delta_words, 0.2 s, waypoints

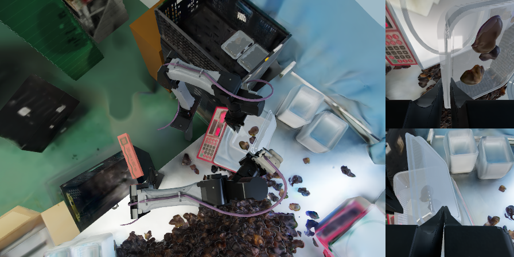R 236 677 78, 65 26 71, 74 -1 -67, 0. L 184 789 184, 36 91 -20, 79 -41 -45, 8. Camera 1058, 0 97 23, 100 0 0

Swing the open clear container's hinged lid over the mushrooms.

R left 29 down 12 away 14 cw 2 tipleft 1 L tipaway 0 close 8
